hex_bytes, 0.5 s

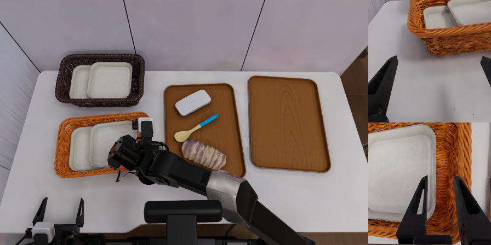R -125 741 299, -26 68 68, 96 26 12, 26. L -330 768 126, -1 12 99, 100 6 0, 94. Camera 860, 1 90 44, 100 -1 0

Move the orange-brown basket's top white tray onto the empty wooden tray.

75D7E58877FF783804B9C800800800800800800000
